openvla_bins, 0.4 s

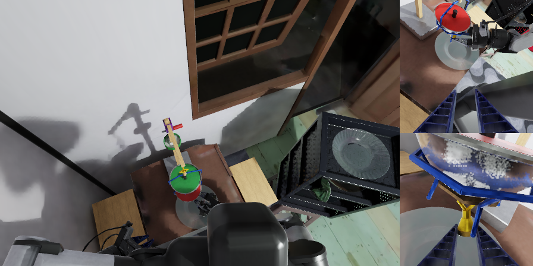R -30 330 1261, -79 -36 49, 48 -86 15, 28. L -205 431 971, 61 -13 78, 78 26 -57, 30. Camera 1342, -1 -46 -89

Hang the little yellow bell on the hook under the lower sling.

128 128 128 128 127 128 101 128 128 128 128 128 128 73
